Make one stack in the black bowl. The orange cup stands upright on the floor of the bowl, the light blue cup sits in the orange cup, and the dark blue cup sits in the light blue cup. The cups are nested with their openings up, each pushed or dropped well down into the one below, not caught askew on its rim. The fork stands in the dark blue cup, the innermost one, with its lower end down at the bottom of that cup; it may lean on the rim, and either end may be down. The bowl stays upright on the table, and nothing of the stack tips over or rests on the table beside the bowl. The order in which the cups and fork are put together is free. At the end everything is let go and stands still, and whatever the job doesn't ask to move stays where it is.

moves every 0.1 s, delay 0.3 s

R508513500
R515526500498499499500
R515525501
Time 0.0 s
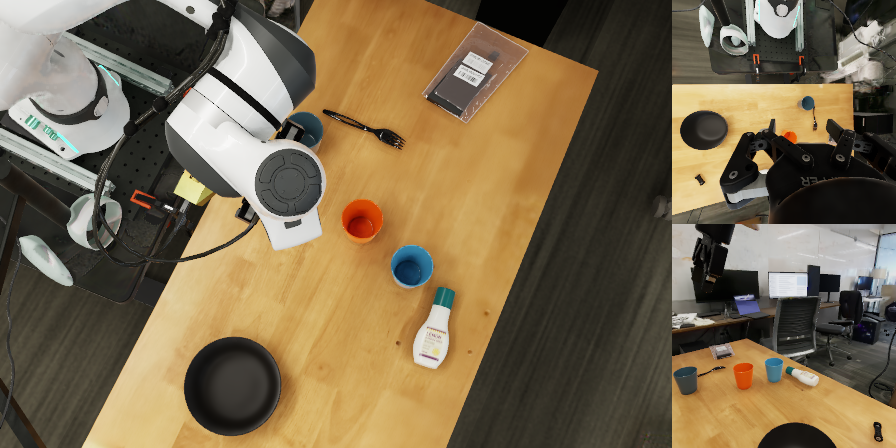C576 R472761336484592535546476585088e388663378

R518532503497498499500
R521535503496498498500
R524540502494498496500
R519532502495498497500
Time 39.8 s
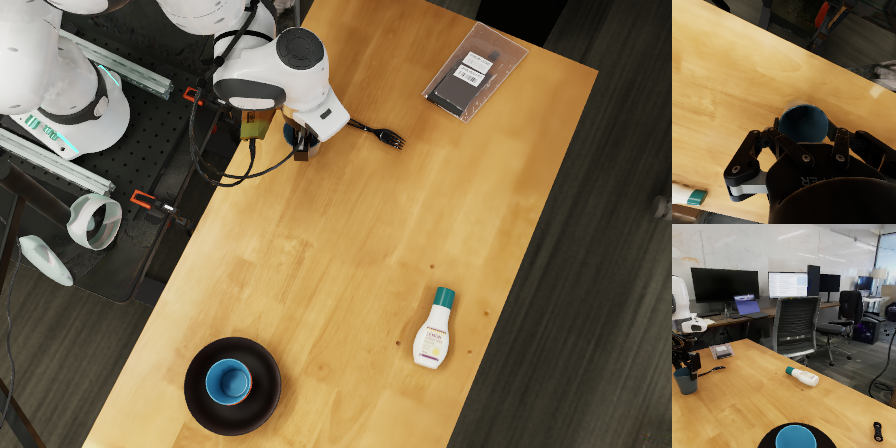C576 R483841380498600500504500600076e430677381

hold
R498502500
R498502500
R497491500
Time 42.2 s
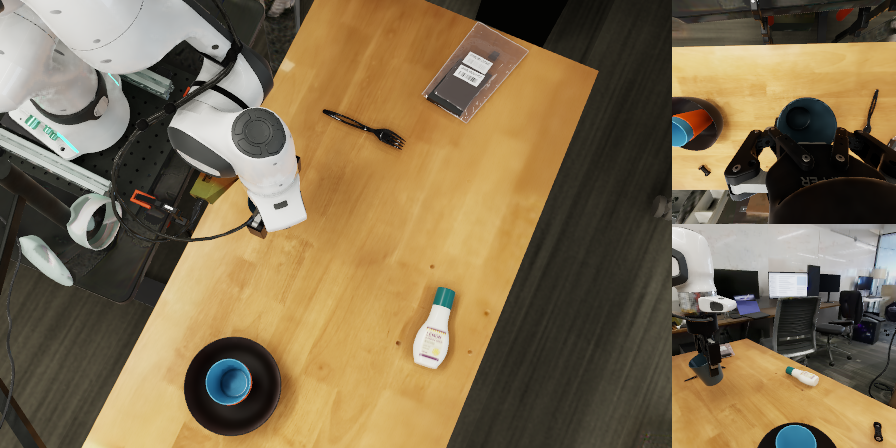C576 R472818336500600498545501590074e405666373

R489485469502509501490
R489486468502509501490
R489487466503510500490
R488487461503512500490
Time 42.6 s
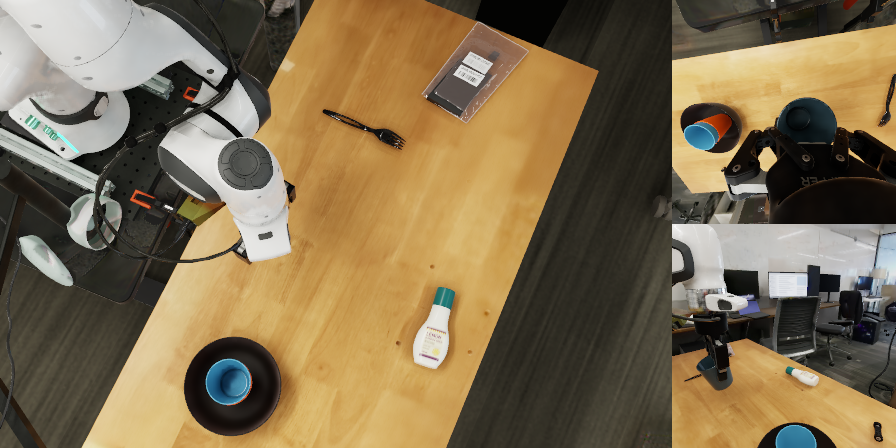C576 R469816324500600498554502584074e404666371

R490489467503509501490
R491490466503509501490
R491491465503510501490
R491491460503511501490
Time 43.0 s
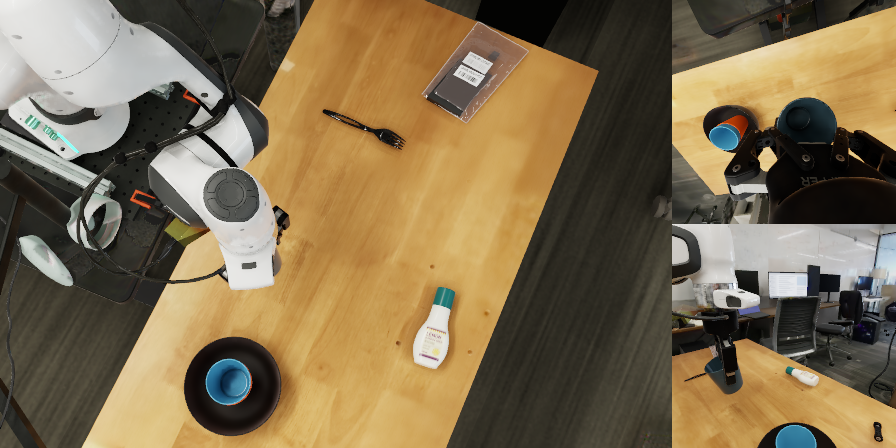C576 R465813312501600498564501577074e403666369

R492492467503509501490
R492492465503510500490
R492492464503510500490
R491491460503512500490
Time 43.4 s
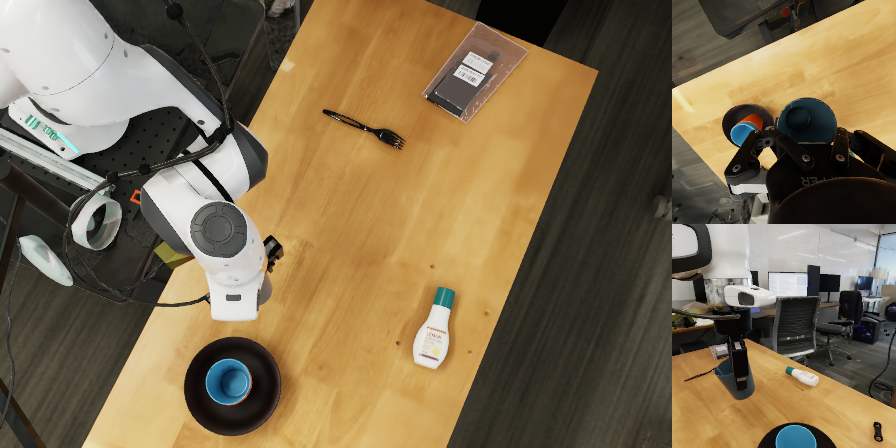C576 R462811301500600498572501570074e403667366

R493491468503509501490
R493491466503509501490
R494491465503509500490
R495492468503509500490
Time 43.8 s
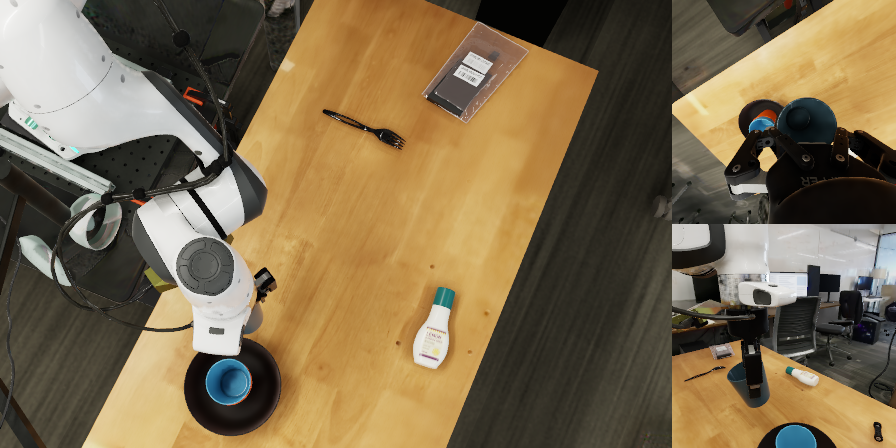C576 R459810289500600498579501561074e405668363

R494493467503507500490
R495495470503505500490
R497496475503503500490
R498498479503502500490
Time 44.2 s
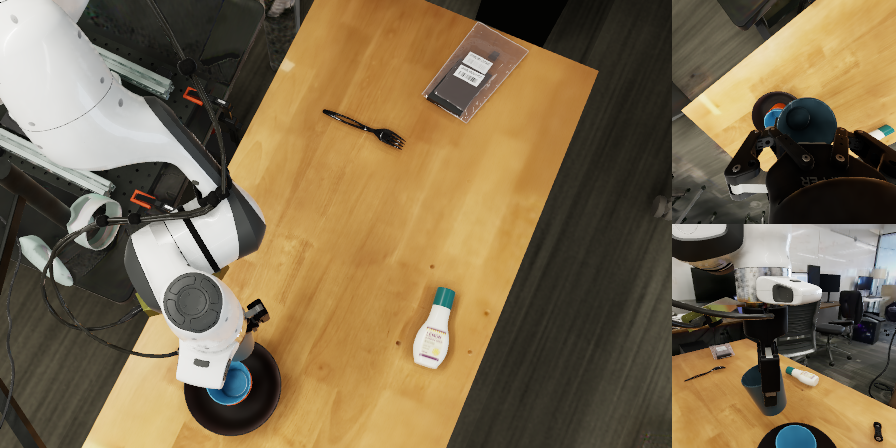C576 R456808278500600498585501553074e407670359

R500499482
R500499486503500499490
R501498488503499499490
R501498491503499499490
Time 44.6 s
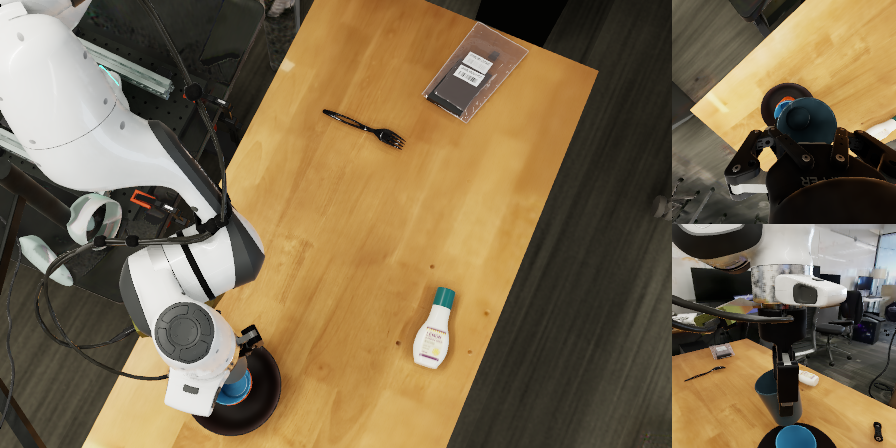C576 R453808270499600497587502549074e409672356

R501497492503498499490
R501497493503498499490
R501498493503498499490
R502497495503498499490
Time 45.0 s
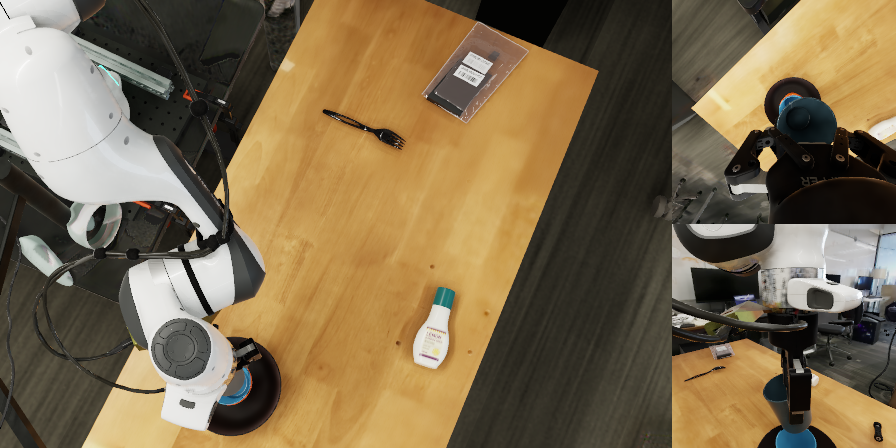C576 R452809266499600497588502548074e411674353

R503497498503499499490
R504496501503499499490
R504495502503498499490
R504494503503498499490
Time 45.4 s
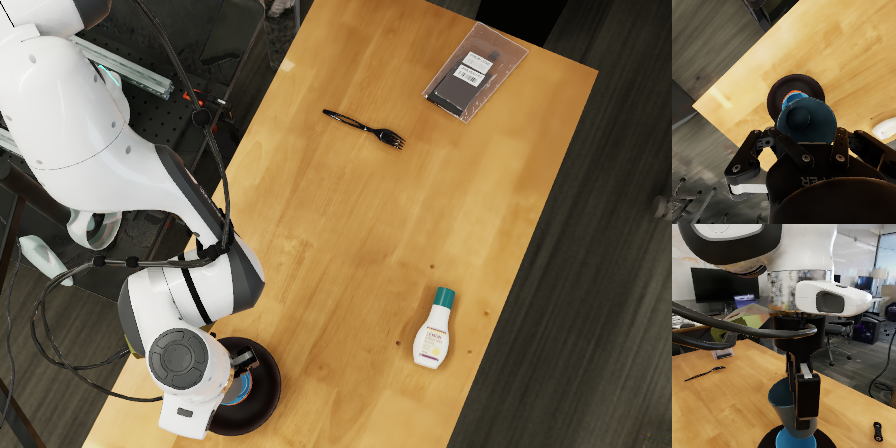C576 R452809263499600497588502548074e412675352

R504494503503498499490
R504495502
R502496502
R501498502
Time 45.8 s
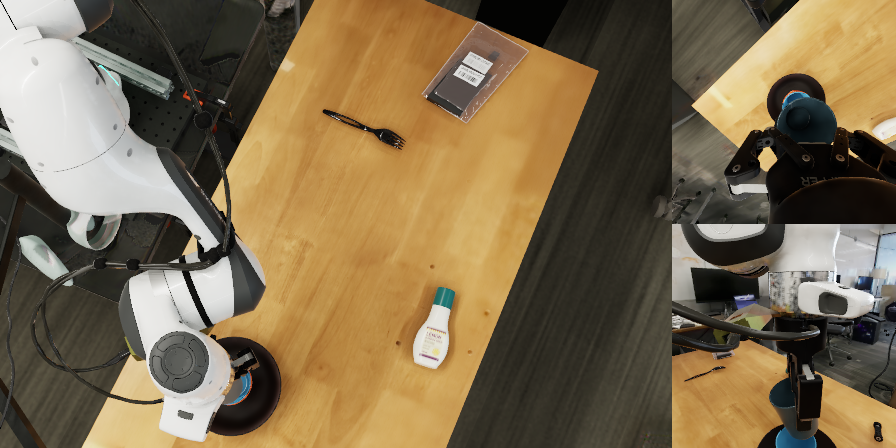C576 R452810263499600498587501548074e412675351

R500499502
hold
hold
R502499499499501497490
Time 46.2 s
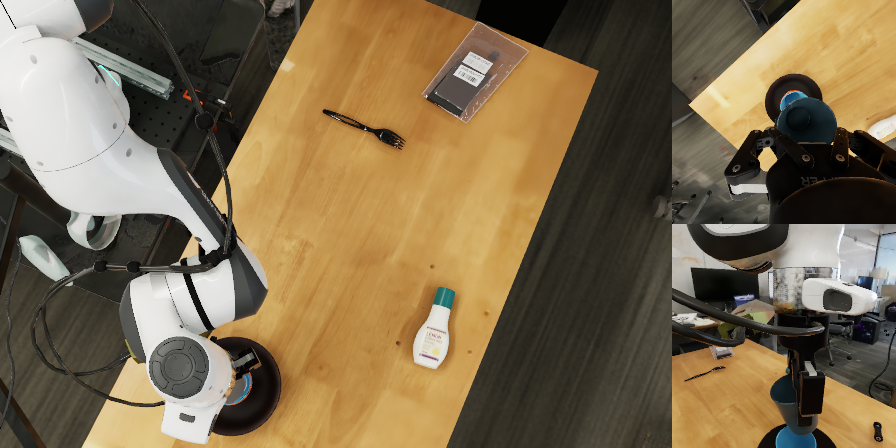C576 R453809263500600500587500549074e412675351

R504499496498501494490
R505499494498500492490
R505499492497500492490
R504500491496500492490
R503501492496500494490
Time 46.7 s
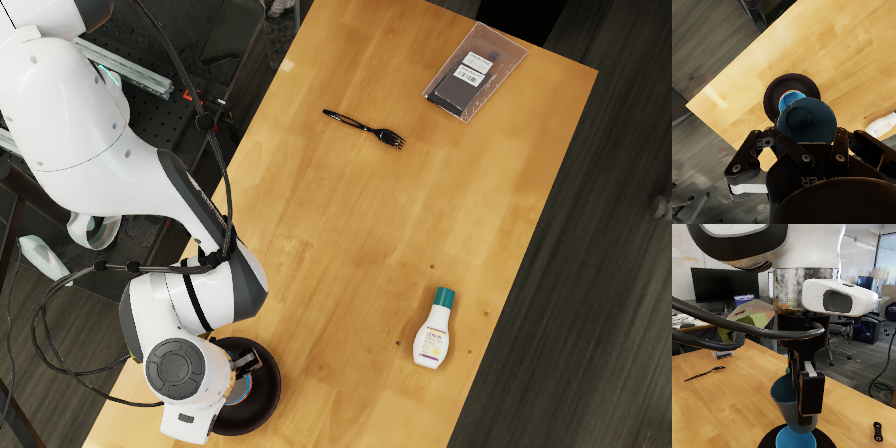C576 R454808263503600500587497549074e412675351

R502502496497500496490
R501502498498500497490
R500503500
R500503499
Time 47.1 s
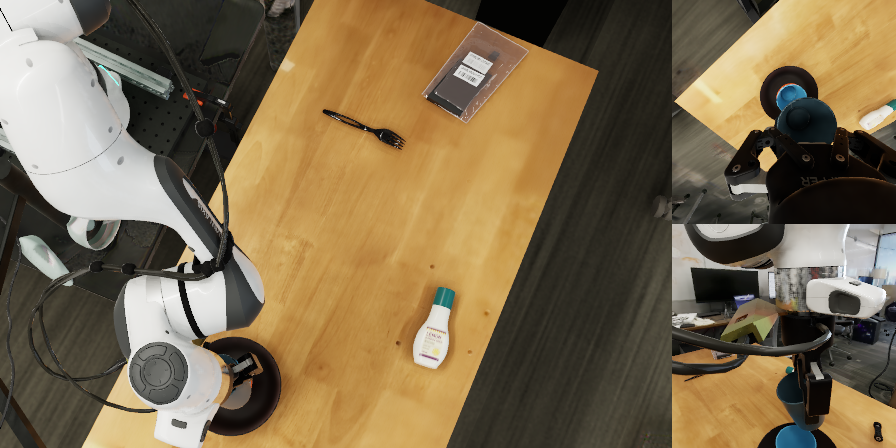C576 R455808261509600499587492549074e411675351

R499503499
R499502500
R499501501
hold
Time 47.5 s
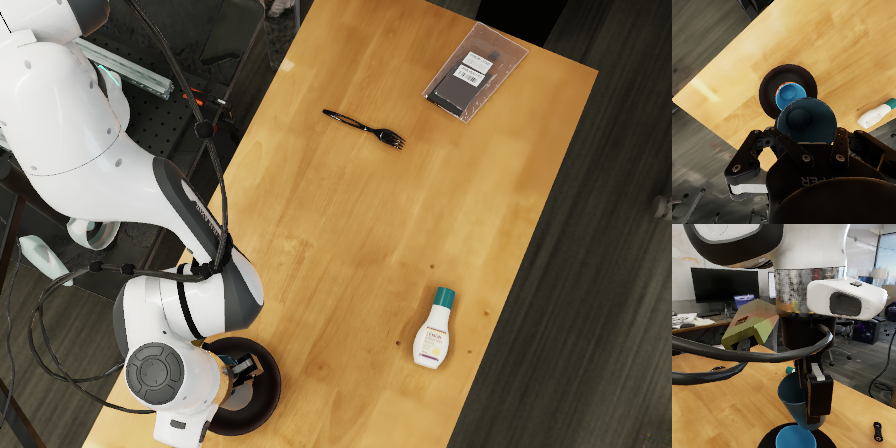C576 R455808260511599499586491550074e411675350

hold
hold
R500498501
R499498501
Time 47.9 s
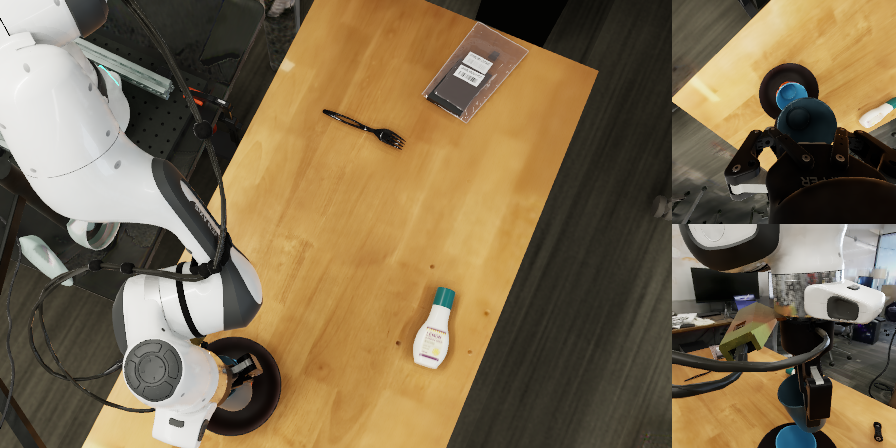C576 R455809260512599497586491549074e411675350

hold
hold
hold
hold
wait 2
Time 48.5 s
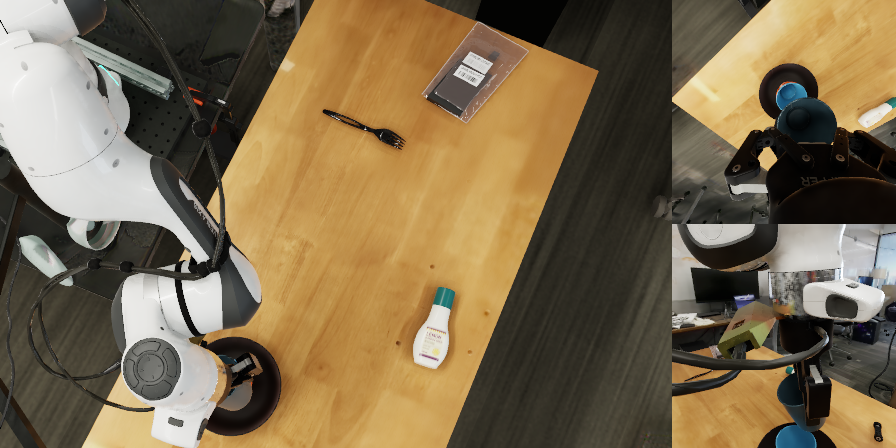C576 R455808260512599497586491549074e411675350

R497511499500500505490
R495521499500500510490
R494532498501500515490
R496540498501501519490
R500540495500502515490
R502537492500502511490
R502530489499502507490
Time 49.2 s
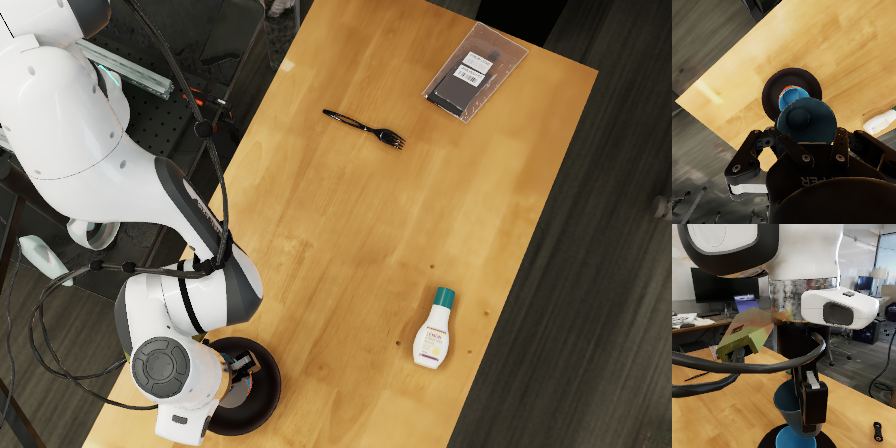C576 R453812262506600498586496551074e412676349

R500524487498502506490
R501518487498502504490
R502515488498502503490
R503513489498502503490
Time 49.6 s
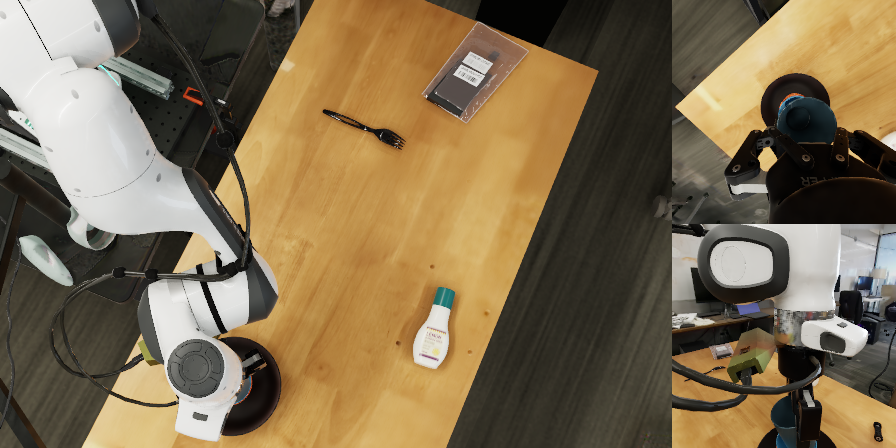C576 R453822263497600500586502551074e419681346

R503512490498502503490
R504510490498502502515
R504508490498503502515
R505506491499503502515
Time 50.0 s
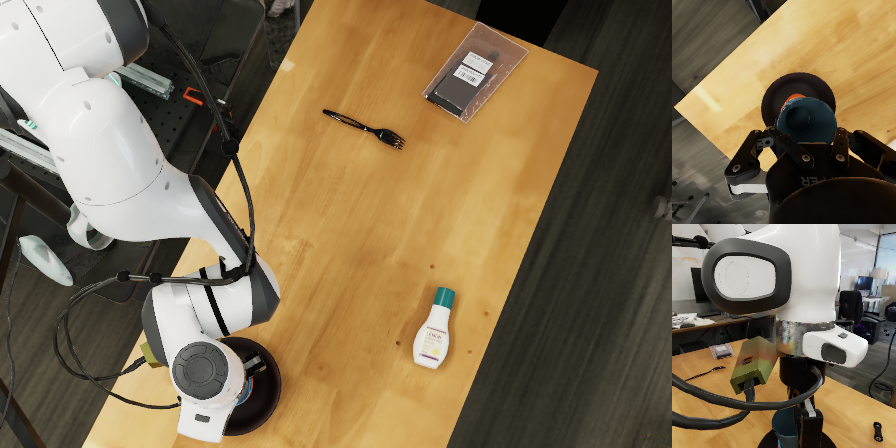C576 R452825263496600499586504551074e420683345

R505505491499503502508
R504506492499502502500
R504506492499502502500
R503506494
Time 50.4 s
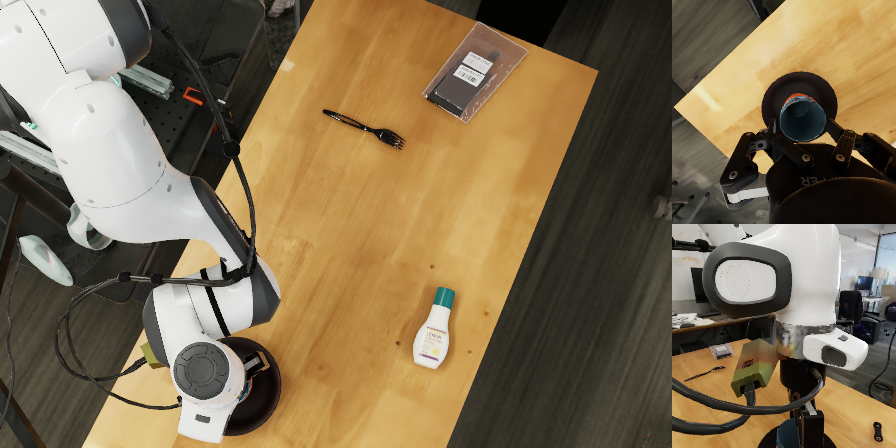C576 R452826262496600499586504551089e421683345

R502505496
R501503498
hold
R499498500
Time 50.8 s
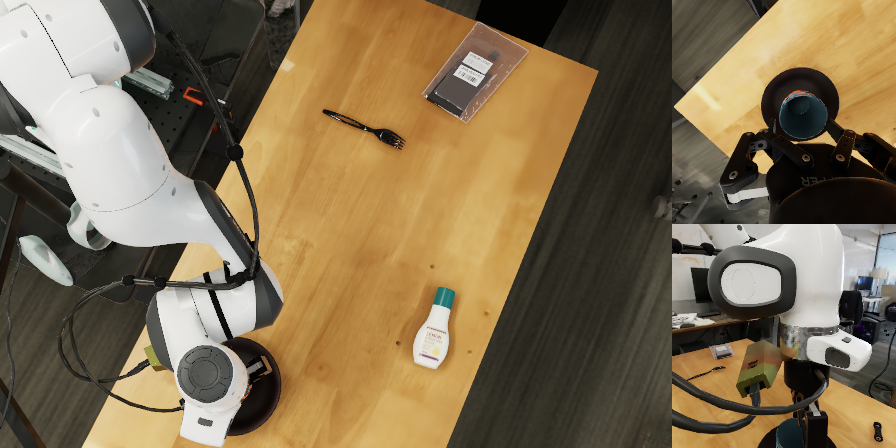C576 R453827261495600498587505550089e422685344

R498482501
R499467502
R505456520
R512449538501499499500
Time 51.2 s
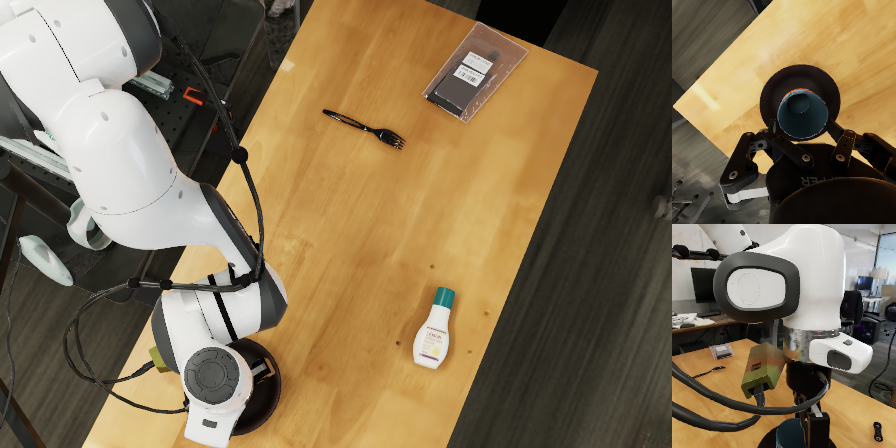C576 R454828260494600498587506549089e423685344

R515462553501497498500
R514477562501495497500
R511492565501495497500
R504498551500496498500
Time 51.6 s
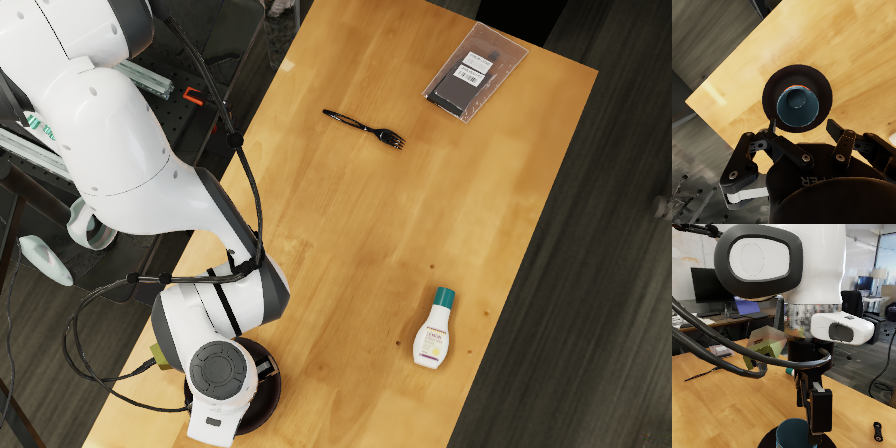C576 R457818261493600496586508550089e421682348

R505501548499495497460
R507501547498494496460
R510501551498493496460
R508499545499494496464
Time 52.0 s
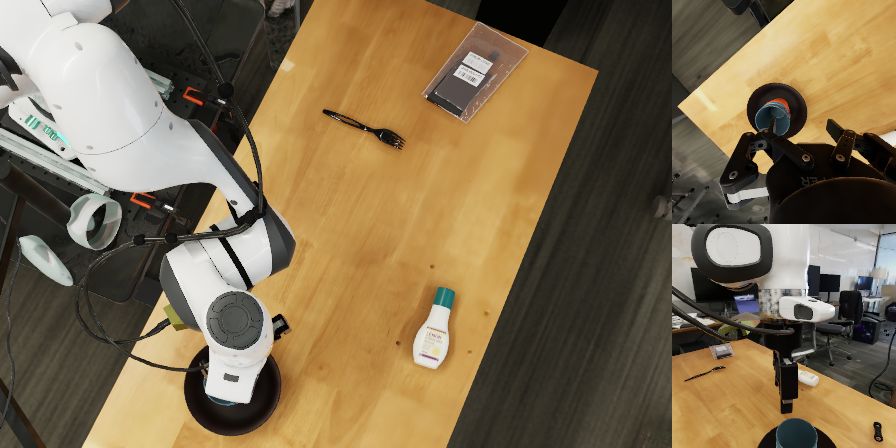C576 R462816276494600497584507554087e418676356

R509499547499494496474
R510498548499494495483
R511499552498493495493
R509498545499494496500
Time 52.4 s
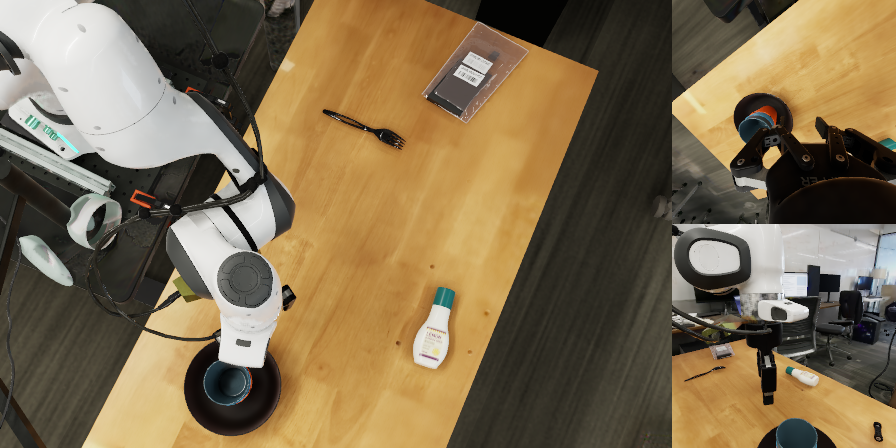C576 R465818287495600495581507558052e417674360

R509498546499494496500
R509498547499494495500
R511499550499493495500
R508498543499494496500
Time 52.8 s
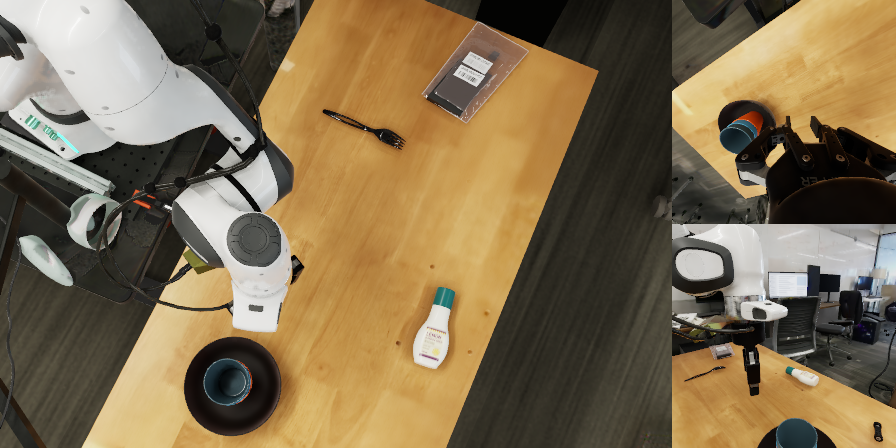C576 R470820299497600494577506563040e416672363

R508498545499494496500
R509498546499494496500
R510499550499493495500
R508498543499494496500
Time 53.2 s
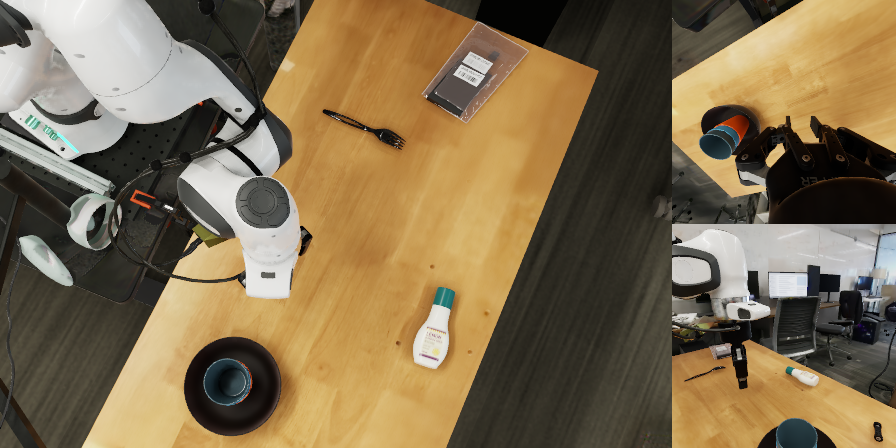C576 R474821311499600493574506568040e415671367

R508499544500494496500
R508499545500494496500
R510499548500493495500
R507498541499494496500
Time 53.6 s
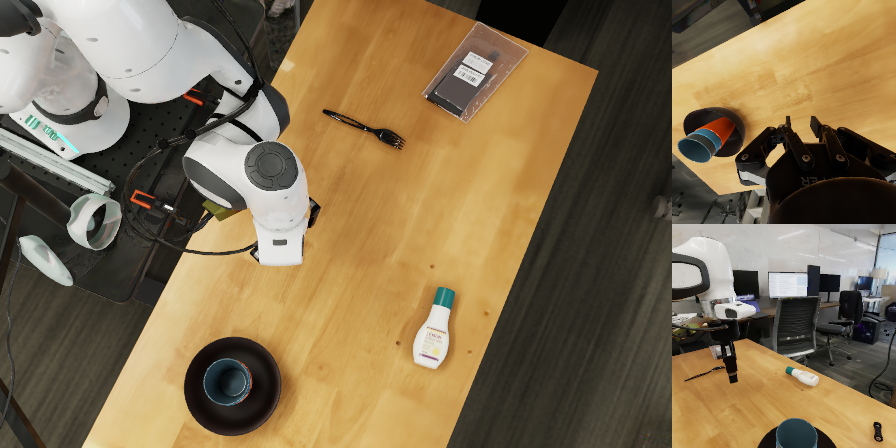C576 R478823322502600491569505572040e416671370

R507498543499494496500
R508498544500494496500
R510499548500493495500
R507499540500494496500
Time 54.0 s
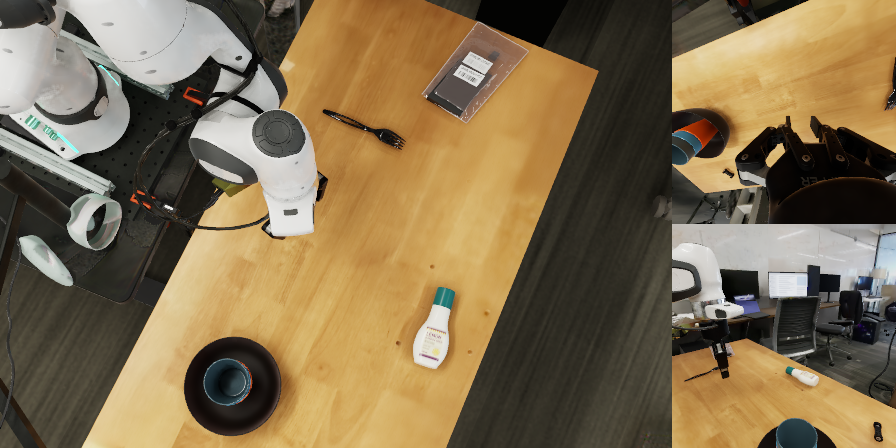C576 R482824334504599491565505576040e417670373

R507500541500494496500
R508501542500494496500
R510503546500493496500
R507503539500495497500
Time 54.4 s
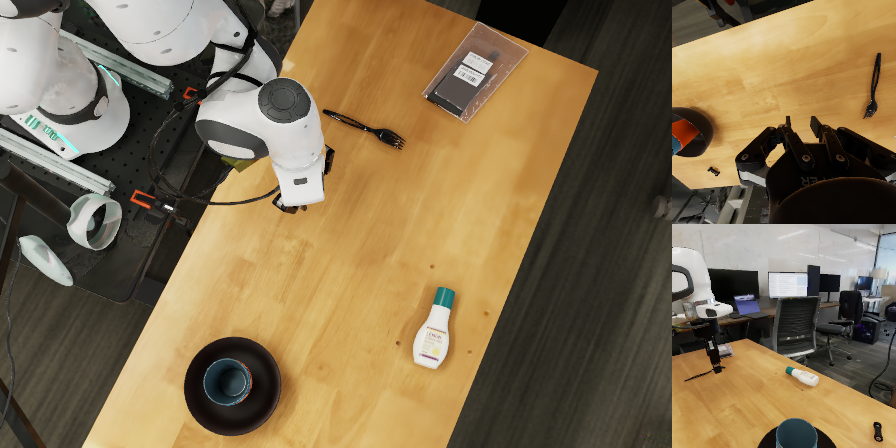C576 R486825346507599490560504580040e418670376

R508504540500494497500
R509505541500494497500
R511506544500493496500
R509505536500494497500
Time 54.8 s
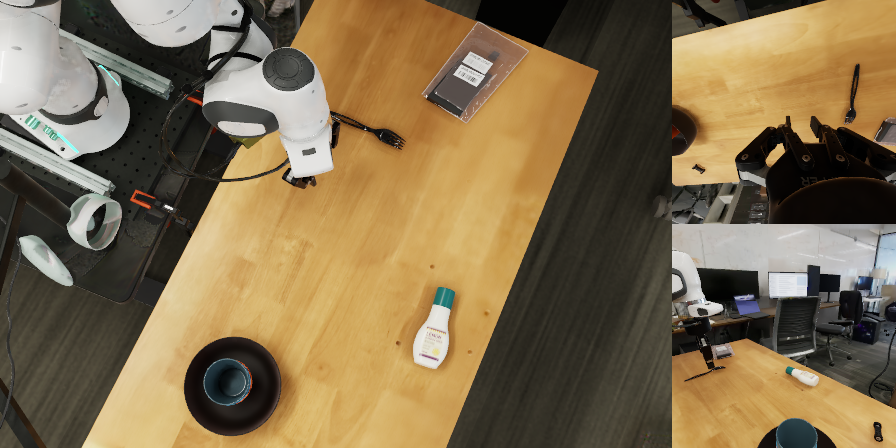C576 R490826357510599490556503583040e419671380

R510505536500494497500
R512506536500494497500
R515506540500494497500
R513505533500495497500
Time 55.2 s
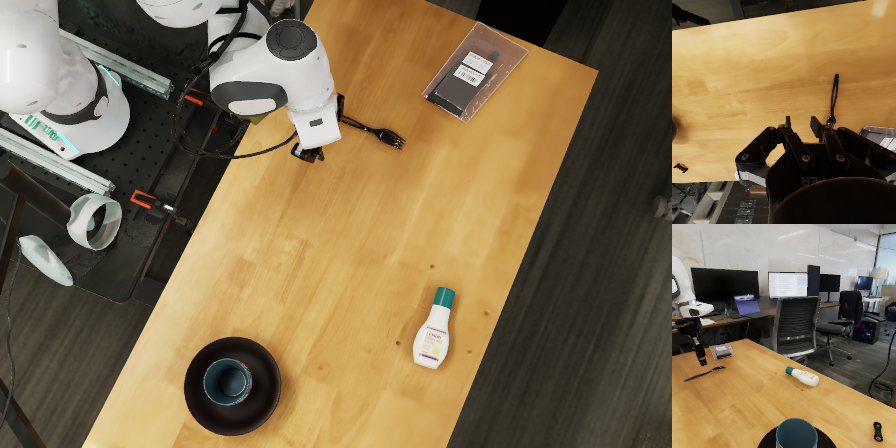C576 R493827370513599491551502586040e421672384

R513511533500495497500
R514516532500495497500
R513517528500496498500
R512524524499497498500
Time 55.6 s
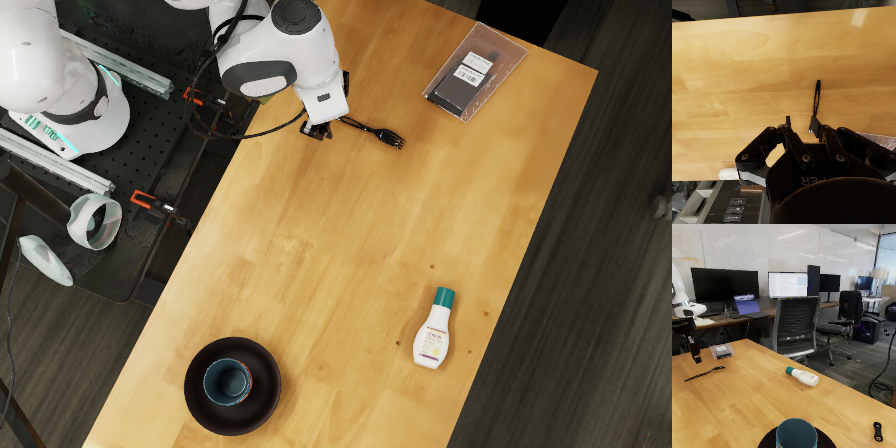C576 R497829381515598491546501589040e424674389

R511526520
R509525515
R507524510
R506521505
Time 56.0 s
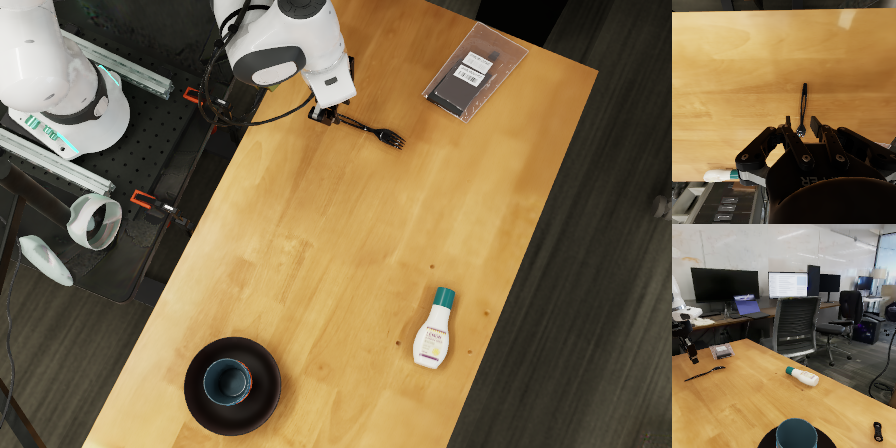C576 R500834390517598492543500590040e429677394

R505518503
R504514503
R503512503
R502510504
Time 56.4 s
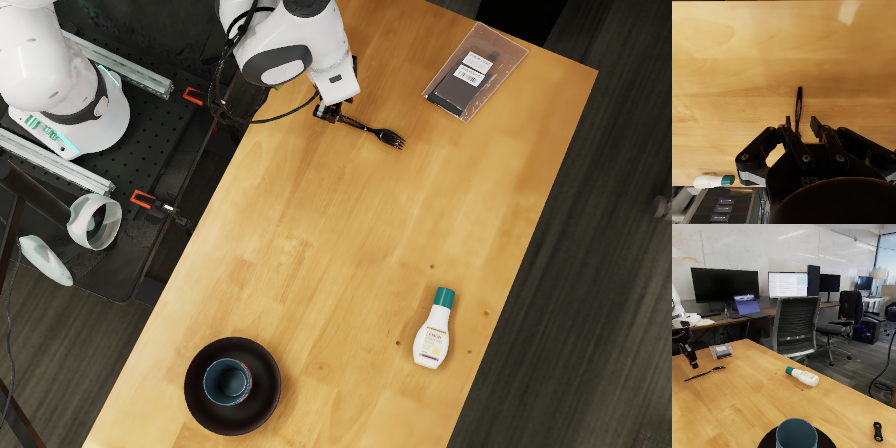C576 R502840393517598491542501591040e435682398

R501510505
R501510505
R501508505
R501506505
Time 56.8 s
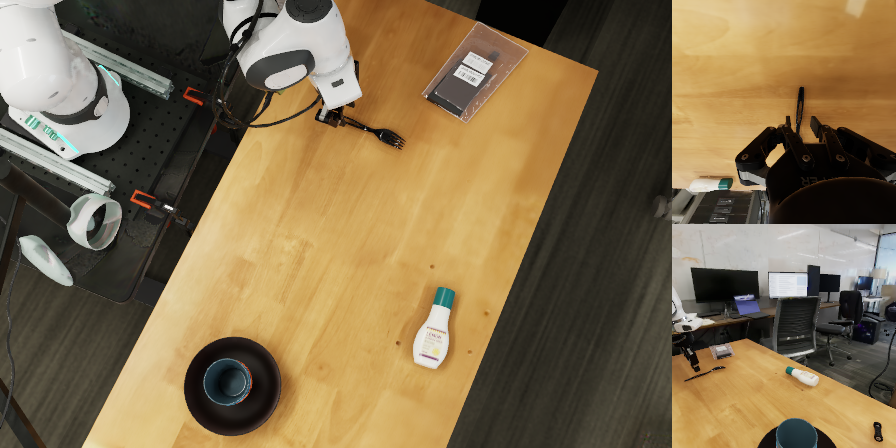C576 R502844392517598490542502591040e438685400

R500503505
R500501505
R499499504
R499499504
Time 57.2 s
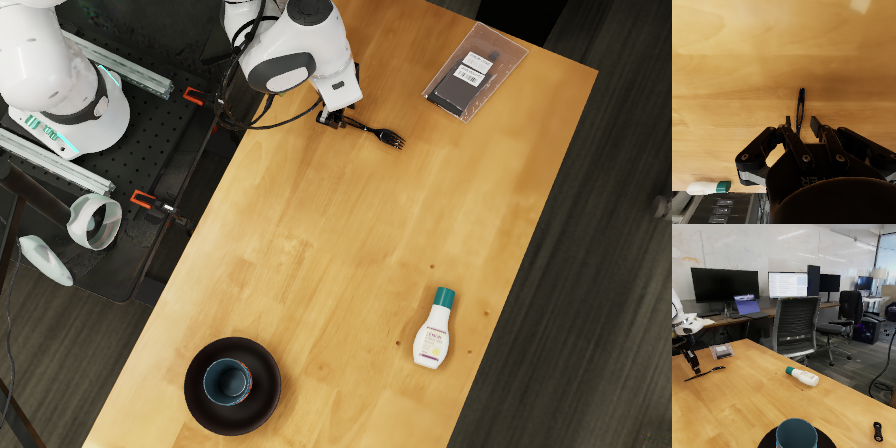C576 R503847392517598490541502591040e440687401

R499499504
R498499502
R497500500
R497500498
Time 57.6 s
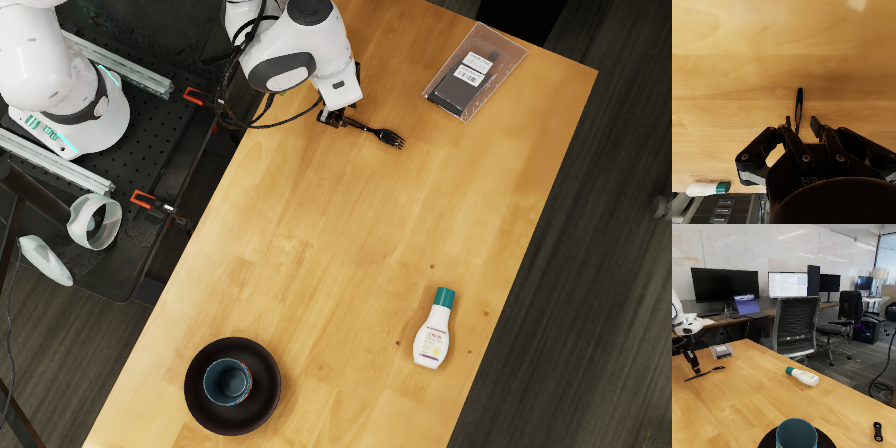C576 R503847393518598491542501591040e440688401

R497500498
R498499498
R499499498
R500499498
